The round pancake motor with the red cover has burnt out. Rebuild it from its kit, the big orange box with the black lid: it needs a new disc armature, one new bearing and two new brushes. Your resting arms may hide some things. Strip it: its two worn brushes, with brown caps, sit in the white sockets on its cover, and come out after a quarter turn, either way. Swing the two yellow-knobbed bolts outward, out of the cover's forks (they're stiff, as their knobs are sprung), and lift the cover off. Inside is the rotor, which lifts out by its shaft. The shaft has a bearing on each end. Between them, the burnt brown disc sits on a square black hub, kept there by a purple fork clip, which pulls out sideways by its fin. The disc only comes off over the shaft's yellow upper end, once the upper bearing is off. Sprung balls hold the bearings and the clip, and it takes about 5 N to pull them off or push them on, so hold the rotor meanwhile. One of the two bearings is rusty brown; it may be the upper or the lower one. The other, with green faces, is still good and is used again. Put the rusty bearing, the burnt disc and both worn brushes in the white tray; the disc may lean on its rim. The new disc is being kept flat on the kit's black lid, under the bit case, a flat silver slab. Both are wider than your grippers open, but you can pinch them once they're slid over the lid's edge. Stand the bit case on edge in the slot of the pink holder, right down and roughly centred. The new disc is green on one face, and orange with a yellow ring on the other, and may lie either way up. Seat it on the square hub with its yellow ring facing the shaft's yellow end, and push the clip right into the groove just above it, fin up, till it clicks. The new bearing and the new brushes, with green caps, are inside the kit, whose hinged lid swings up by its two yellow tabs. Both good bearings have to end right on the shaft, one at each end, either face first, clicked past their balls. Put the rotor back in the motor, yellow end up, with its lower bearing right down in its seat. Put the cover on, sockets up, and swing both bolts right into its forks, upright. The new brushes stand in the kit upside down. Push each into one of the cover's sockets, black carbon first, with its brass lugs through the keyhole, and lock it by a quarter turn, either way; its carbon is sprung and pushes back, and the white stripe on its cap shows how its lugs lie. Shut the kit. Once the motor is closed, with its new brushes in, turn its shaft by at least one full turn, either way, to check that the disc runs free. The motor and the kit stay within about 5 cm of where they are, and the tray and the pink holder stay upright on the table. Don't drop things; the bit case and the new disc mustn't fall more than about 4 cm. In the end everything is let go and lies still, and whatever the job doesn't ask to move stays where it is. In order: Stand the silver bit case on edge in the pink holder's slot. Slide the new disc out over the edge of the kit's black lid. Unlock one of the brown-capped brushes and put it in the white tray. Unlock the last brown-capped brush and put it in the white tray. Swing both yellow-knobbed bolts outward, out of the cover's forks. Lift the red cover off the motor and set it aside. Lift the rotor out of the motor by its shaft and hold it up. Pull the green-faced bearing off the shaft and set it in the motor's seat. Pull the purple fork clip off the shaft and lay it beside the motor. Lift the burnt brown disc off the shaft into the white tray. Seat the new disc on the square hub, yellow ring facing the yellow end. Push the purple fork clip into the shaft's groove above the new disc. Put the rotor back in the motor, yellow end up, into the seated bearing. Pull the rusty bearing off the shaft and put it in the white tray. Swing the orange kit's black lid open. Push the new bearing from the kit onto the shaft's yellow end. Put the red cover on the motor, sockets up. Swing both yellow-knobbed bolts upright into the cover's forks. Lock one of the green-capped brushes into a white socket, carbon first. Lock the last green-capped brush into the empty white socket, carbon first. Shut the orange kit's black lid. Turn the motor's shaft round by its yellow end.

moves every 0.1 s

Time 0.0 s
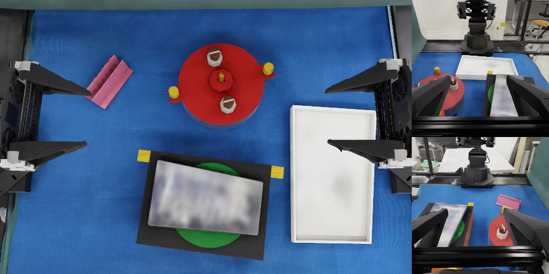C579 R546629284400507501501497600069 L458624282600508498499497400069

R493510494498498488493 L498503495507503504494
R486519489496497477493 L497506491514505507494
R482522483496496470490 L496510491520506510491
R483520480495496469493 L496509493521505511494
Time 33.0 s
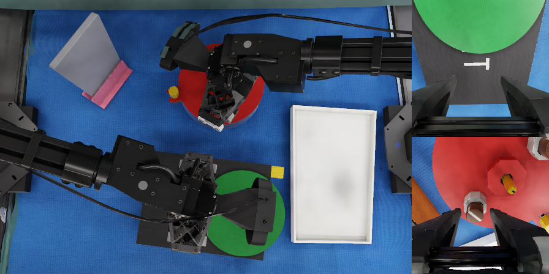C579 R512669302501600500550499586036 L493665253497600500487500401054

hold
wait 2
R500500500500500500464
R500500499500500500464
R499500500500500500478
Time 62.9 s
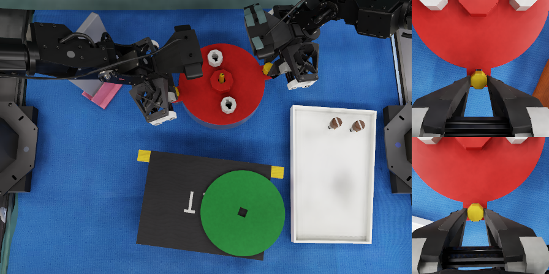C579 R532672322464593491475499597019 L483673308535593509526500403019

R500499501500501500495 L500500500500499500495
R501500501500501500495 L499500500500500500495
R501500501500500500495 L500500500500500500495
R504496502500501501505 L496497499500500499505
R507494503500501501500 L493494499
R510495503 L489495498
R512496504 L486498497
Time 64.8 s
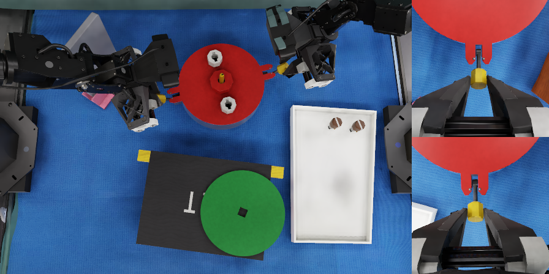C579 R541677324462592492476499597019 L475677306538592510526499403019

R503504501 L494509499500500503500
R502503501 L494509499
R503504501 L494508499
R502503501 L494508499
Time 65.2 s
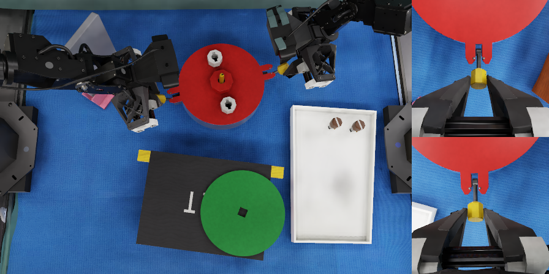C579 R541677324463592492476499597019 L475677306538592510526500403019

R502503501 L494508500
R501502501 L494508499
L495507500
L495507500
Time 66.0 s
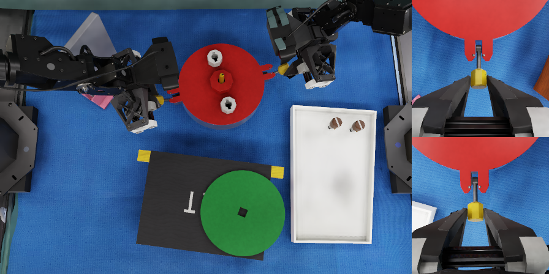C579 R542678325463593492476499597019 L474679306536593509526500403019

L498502500
hold
hold
hold
R501500500500500499519 L500500500500500500519
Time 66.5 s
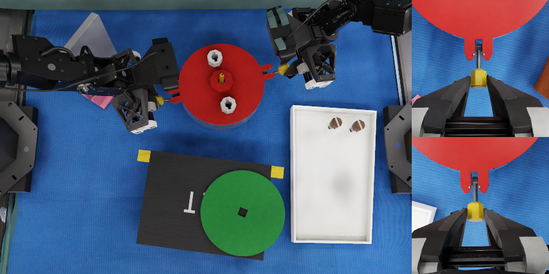C579 R542678325463593492475499597022 L474679306536593509526500403022

R500499500500500499519 L500500500500500500519
R500499500500500500513 L500500500500500500512
R499498500
R499499499
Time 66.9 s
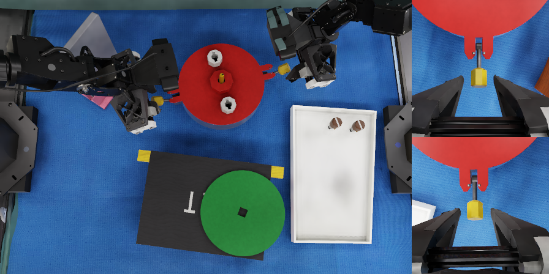C579 R542678325464593492476499597037 L473679306535593509526500403037

R498498500
L501498500
R502484501
R506469503501500502500
R512465497501505501500 L499484499
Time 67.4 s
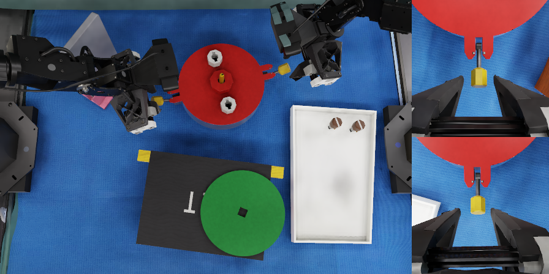C579 R544673324464593492476500597037 L473679306534593509526500403037

R516469489501510499500 L497469499500501499500
R519476479501514497500 L511463502501509503508
R520481469500515496500 L527466506502517507508
R520483467501515496500 L542473510502523512513
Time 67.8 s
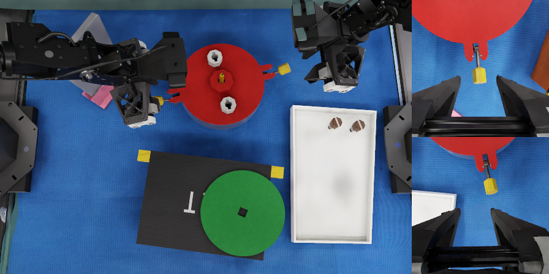C579 R550664317465594499497500600037 L477670306528596506511503401046

R520485468501515496500 L550476513501527514510
R520486470501515497500 L552477514501529514513
R521487470501515497500 L552476514501529514509
R522488472501514497500 L549476514501527513505
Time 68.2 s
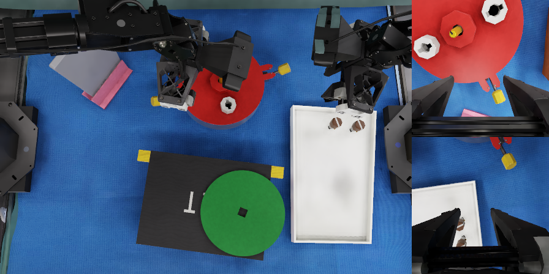C579 R557658306468595505519501598037 L494664311509600501475503403061

R522489472501514497500 L547476513501527511500
R515494483501508497500 L536487510501521507500
R507499493501502498500 L526498505501516505500
R503502499 L515505501500509501500
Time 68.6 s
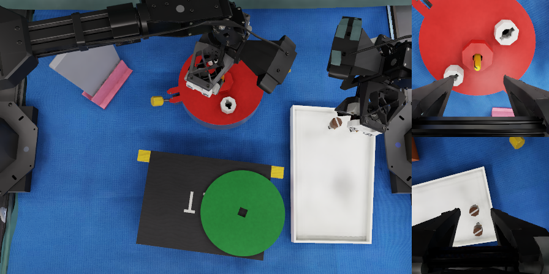C579 R561655299471595508528501596037 L504664315498600501453499412061

R501503501 L508508499500505499500
R500503501 L505502498500502498500
R501503501 L502498498
R500503501 L501495497
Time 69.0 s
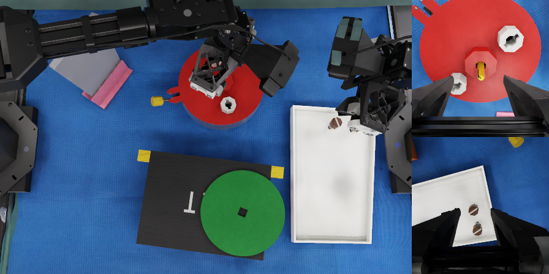C579 R562655299471595509529500596037 L506666316498600501451500413061

R500502500 L500496497
L501495497
L501495497
L501495497
L501495498
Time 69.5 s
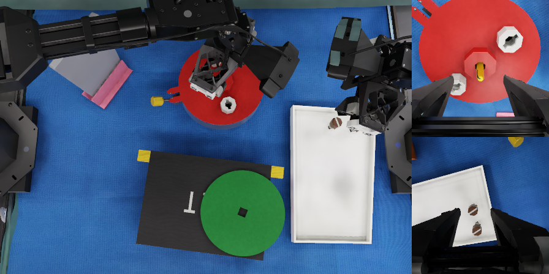C579 R562655300472595509529500596037 L506666315498600501451500413061

L500495499
L500495500
L500495500
L500496500
L500496500
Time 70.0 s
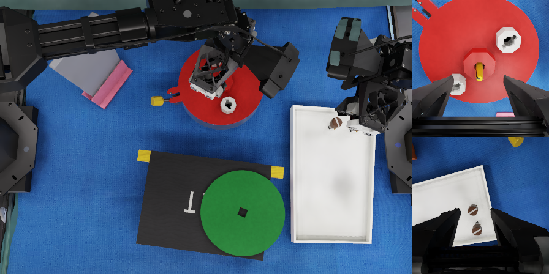C579 R562655299472595509529500596037 L506666315498600501450500413061

L500497500
hold
hold
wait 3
L501507499
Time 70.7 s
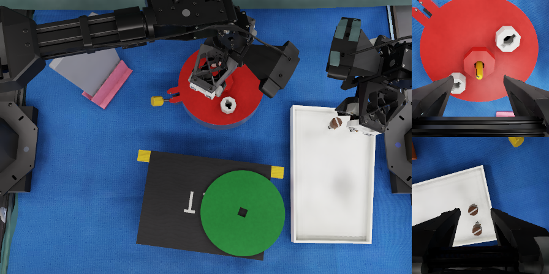C579 R562655299472595509529500596037 L506665315499600501450500413061

L501513500
L501517500
L500518499
L500518499
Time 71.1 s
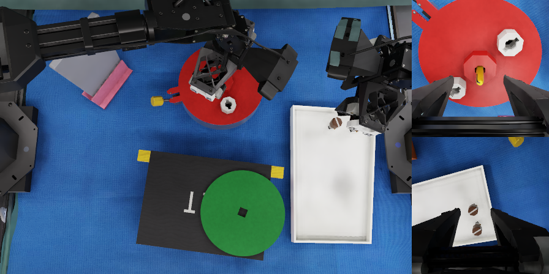C579 R562655299472595509529500596037 L506668315500600501450501413061

L500515499
L499515500
L499517500
L500518500
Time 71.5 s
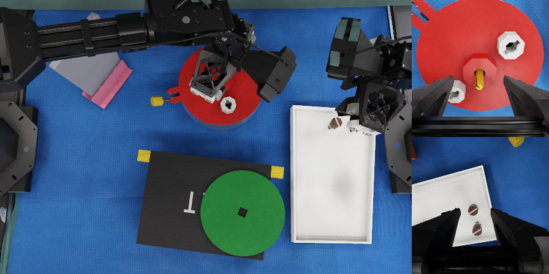C579 R562655299472595509529500596037 L506670315501600501450502413061

L499519500
L499518500
L499517500
L499515499
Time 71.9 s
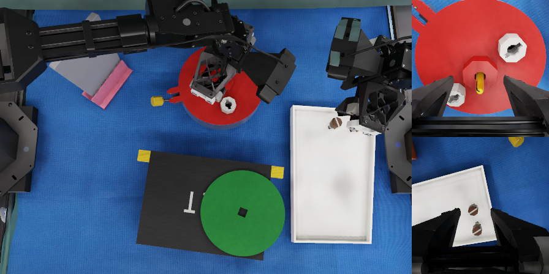C579 R562655299472595509529500596037 L506671315501600501450502413061

L498514499
L498513499
L499509499
L499506500
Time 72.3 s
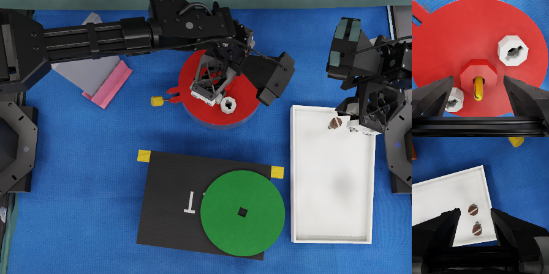C579 R562655299472595509529500596037 L506674315499600501450500413061

L500504501
hold
hold
hold
hold
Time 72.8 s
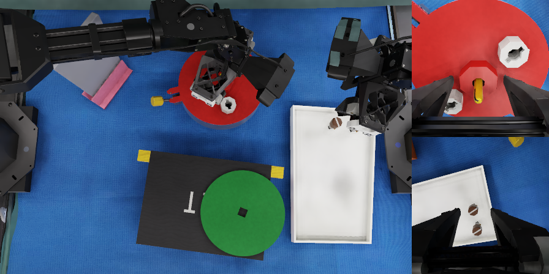C579 R562655299472595509529500596037 L506675315499600501450500413061

L501499500500500499460
L500499501501500499460
L500499500500500499460
L500499500500500500460
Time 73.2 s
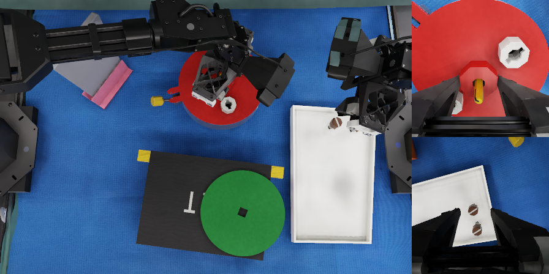C579 R562655299472595509529500596037 L506675315499600501450500413044

L500499500500500500460
L500499501500500500460
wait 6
L501488500501500499490
L503476501501500497490
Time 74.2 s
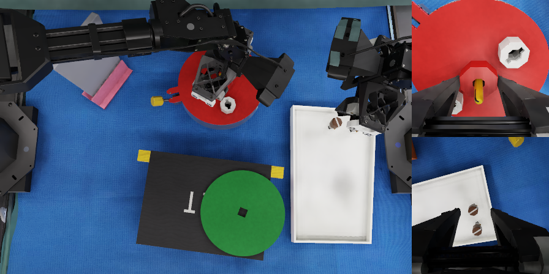C579 R562655299472595509529500596037 L506674315498600501450500413044

L503470501
L505464500501500496490
L504462501501500496490
L504463501501500496490
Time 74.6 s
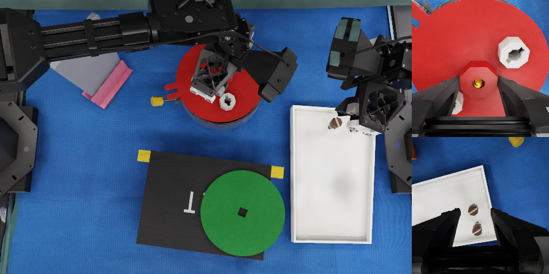C579 R562655299472595509529500596037 L505668315497600500450499413044

L504459501501500496490
L503456501501500497490
L485462485502497498490
L468469469502494499490
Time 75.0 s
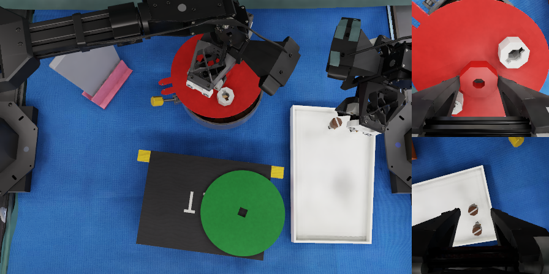C579 R562655299472595509529500596037 L502659313497600501453499412044

L457486454503492500490
L453504448503492501490
L450514451503492499490
L446518456504492498490
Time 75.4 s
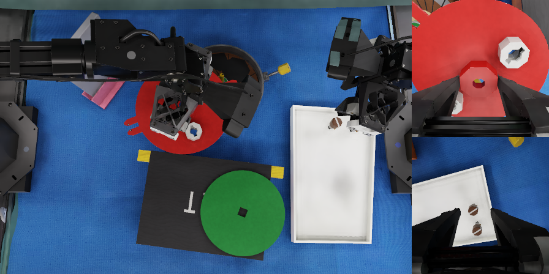C579 R562655299472595509529500596037 L486661295495600504463502407044

L441515467504491496490
L435512473503492496490
L432510482502493495490
L430511485501493496490
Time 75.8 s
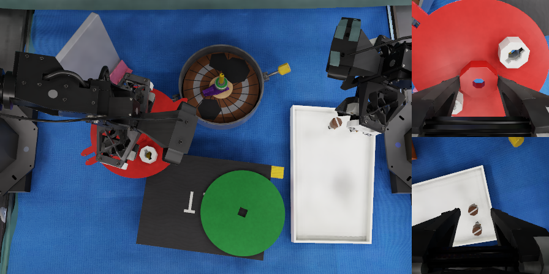C579 R562655299472595509529500596037 L463664286500600506473506404044

L431518487500493497490
L432525488499493498490
L445539483497493501490
L456550477495492504490
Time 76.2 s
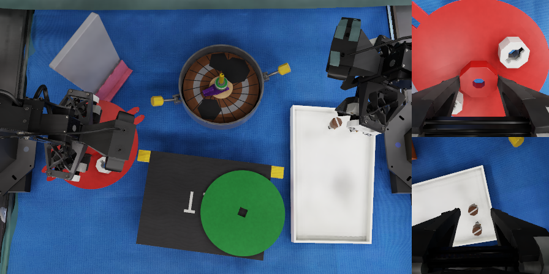C579 R562655299472595509529500596037 L442673281502600504483504402044

L474551480496495505490
L486547485497497504490
L494542493499498503490
L495539497500499503490
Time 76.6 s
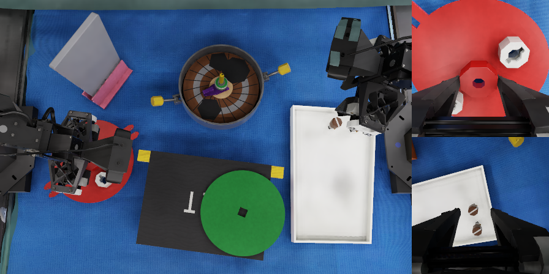C579 R562655299472595509529500596037 L439687277501600500487500401044

L496529499
L496521500
L495514500
L494509500
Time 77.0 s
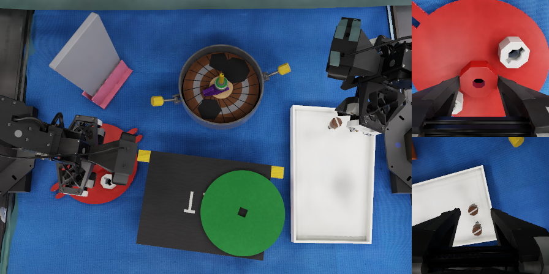C579 R562655299472595509529500596038 L439692276501600500487500401044

L493507500
L493507500
L493507500
L493507500
L495504500
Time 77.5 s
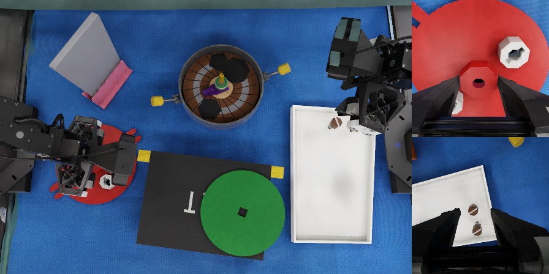C579 R562655299472595509529500596038 L438694276499600500487500401044

L497502500
L498501500
hold
hold
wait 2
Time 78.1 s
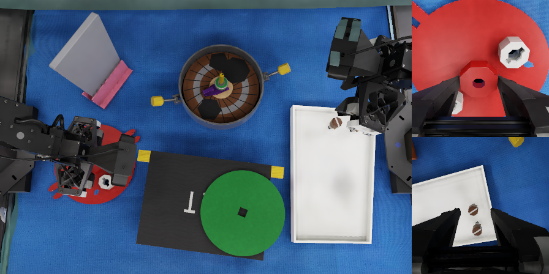C579 R562655299472595509529500596038 L438694276499600501487500401044

L500500500500500499516
L500500500500500499516
L500500501500499499514
hold
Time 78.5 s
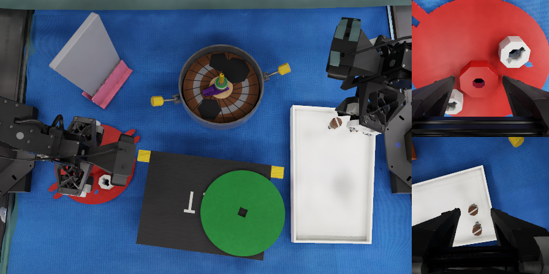C579 R562655299472595509529500596038 L437694276499600501487501401059

hold
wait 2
R476498507500492495500 L504483500500500498500
R450496513501484491500 L506468500499500497500
R436496518501479488493 L512468501499499491500
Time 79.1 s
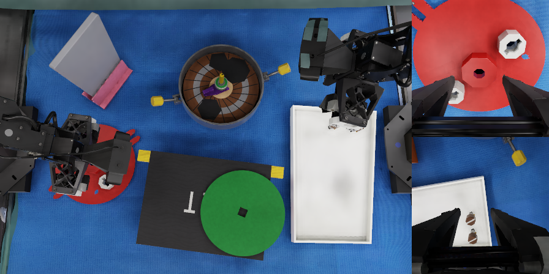C579 R551655302478597506516497599036 L437689276501600501487501401059

R433495520500478488493 L518474502498499484500
R433495520500478489493 L525482503498499475492
R434495521500478490500 L529487505498498469492
R435497521500478490500 L531488505497498466489
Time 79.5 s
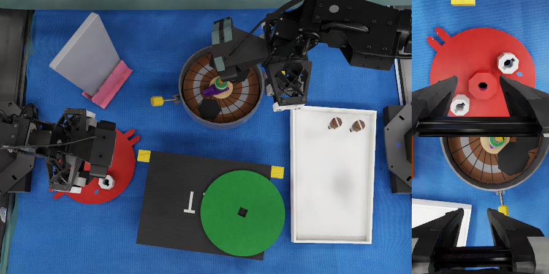C579 R527655310492600502486497599029 L445682277531595498489501401050

R435496521500477491500 L531487506497497465493
R448502517500482494500 L529485507498497466491
R461509513500486496500 L527484506498497467494
R480512507500492499500 L525485506498498470491
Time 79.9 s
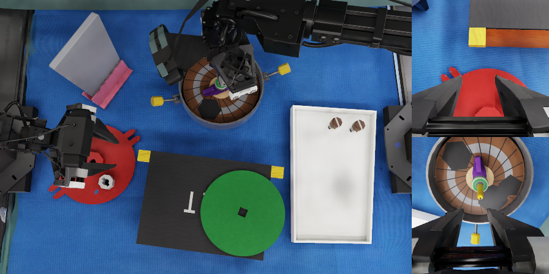C579 R510659315501600500466500594029 L455677278567574496492501400039

R492512504500497500500 L524486506499497472494
R498504502 L523486507499497473492
R500498501 L523485507499497474495
R501495500 L525482506499497475500
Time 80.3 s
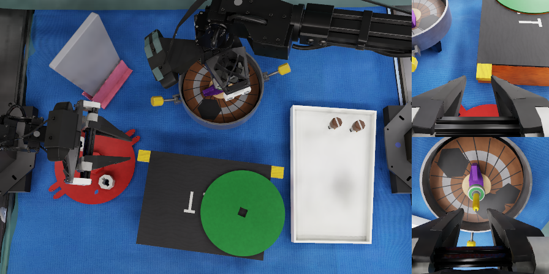C579 R508662316501600501464500593029 L463672280588548496495501400030

R502495500 L528481507499497475500
R502495500 L528482507499497475500
R502496500 L529481508499497475500
R501496500 L528481507499497474500
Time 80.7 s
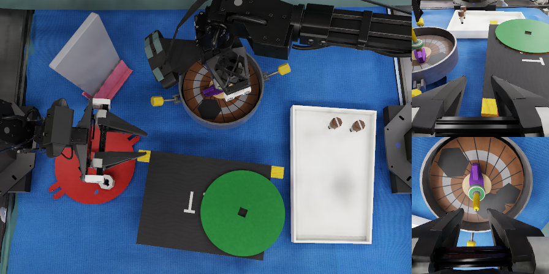C579 R508662316501600501464500593029 L472666281598520498498500400030

R501496500 L526483508499497473500
R501495501 L516489506499498482500
R501495501 L508493505500498491500
R501495501 L504497504500499497500
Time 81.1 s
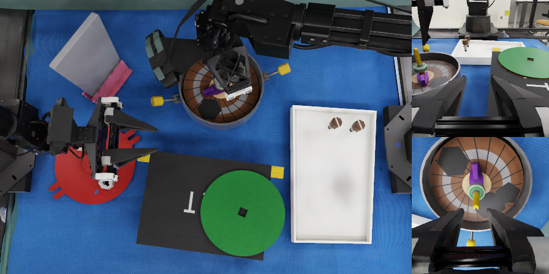C579 R509661316501600501464500593029 L476663282600502499499499400030

R500497500 L504499503
R499498500 L503499503
L503499502
L502499502
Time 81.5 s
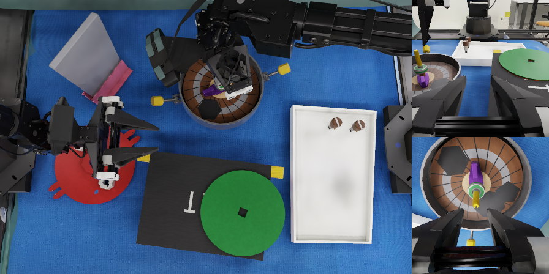C579 R509661316500600501464500593029 L477663282600501499499499400030

hold
hold
hold
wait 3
R500506500500498501500
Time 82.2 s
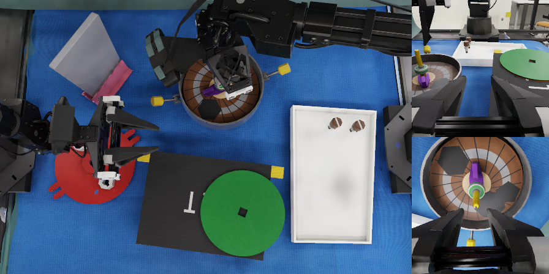C579 R509661316500600501464500593029 L477663283600501499499499400030

R499511500500497501500
R501510500
R501512500500498499500
R502514500500498499500
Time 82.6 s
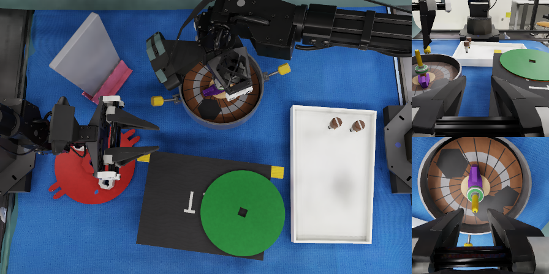C579 R508663316498600501461498592029 L477663283600501499499499400030

R502515500500497499500
R502513500
R502513500
R503515500500498498500
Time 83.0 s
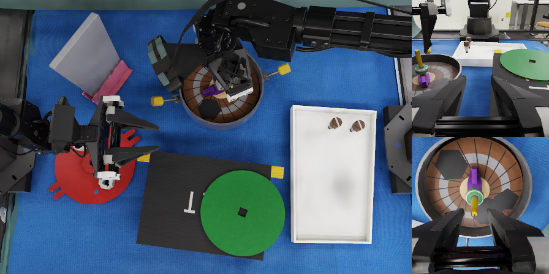C579 R508665316497600501459498591029 L477663283600501499499499400030

R503517501500498498500
R503517501499498498500
R502514500
R503513500
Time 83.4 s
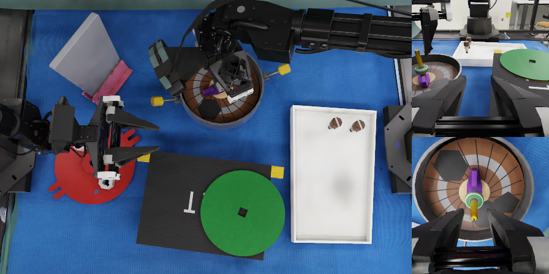C579 R508667317497600501456498590029 L477663283600501499499499400030

R503510499
R503510500
R504510500500500497500
R503510500
R502507500
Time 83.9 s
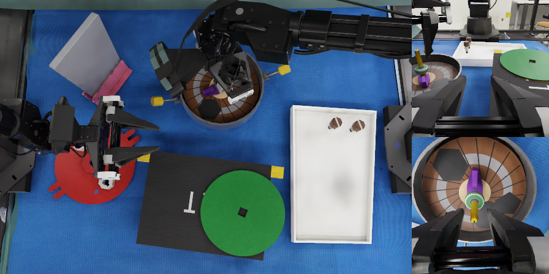C579 R508668317498600501456498590029 L477663283600501499499499400030

R501504499
R501503499
hold
hold
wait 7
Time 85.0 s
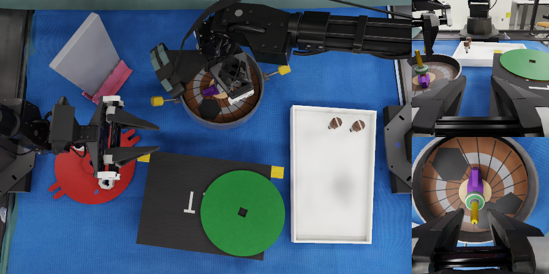C579 R509669317499600501456499590029 L477663283600501499499499400030

R500500500500500500471
R500500500500500500471
R500500500500500500485
R500499500500500500492
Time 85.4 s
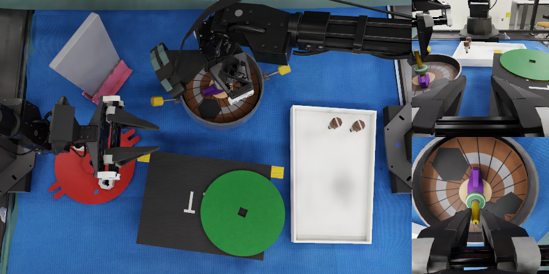C579 R509669317499600501456499590009 L477663283600501499499499400030

R500499500500500500492
R500500500500500500492
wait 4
R499489500
R497478501500500502492
R497472501
R497469501
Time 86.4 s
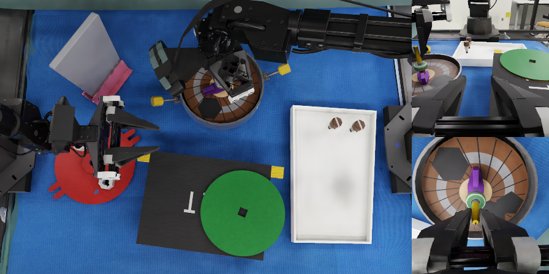C579 R509666317501600501456500590009 L477663283600501499499499400030

R497466501500500503492
R497465500501500503492
R496464500501500504492
R497465501501500504492
